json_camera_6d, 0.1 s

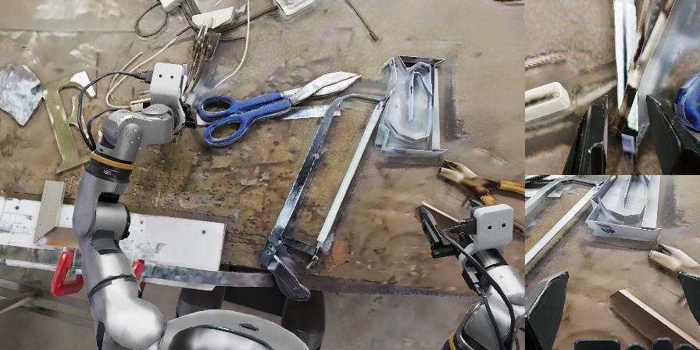R 304 54 692, -15 -65 74, 99 -14 7, 82. L -162 -131 828, 5 -32 94, 99 10 -2, 27. Camera 802, 0 -18 -98
{"right": {"position": [0.304, 0.054, 0.692], "rotation": [-0.056, -0.743, -0.667, 0.987, -0.141, 0.074], "gripper": 0.082}, "left": {"position": [-0.162, -0.131, 0.828], "rotation": [0.089, -0.940, -0.328, 0.995, 0.101, -0.019], "gripper": 0.027}}

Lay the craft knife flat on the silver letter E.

{"right": {"position": [0.304, 0.054, 0.692], "rotation": [-0.057, -0.743, -0.667, 0.987, -0.141, 0.073], "gripper": 0.082}, "left": {"position": [-0.163, -0.128, 0.833], "rotation": [0.090, -0.943, -0.320, 0.995, 0.101, -0.019], "gripper": 0.000}}
